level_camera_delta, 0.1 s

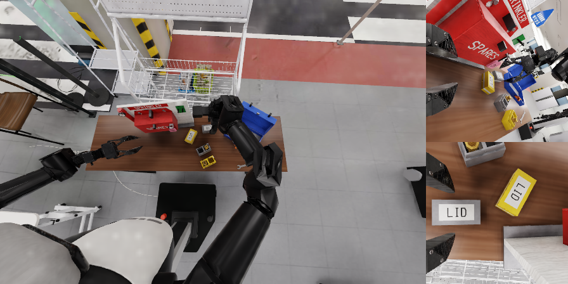R -18 764 299, -25 97 -3, -11 0 99, 67. L -398 705 185, 89 26 37, 24 41 -88, 43. Camera 854, 0 97 26, 100 0 0

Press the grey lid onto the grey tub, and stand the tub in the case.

R497511498500500500501 L500500500500500500501
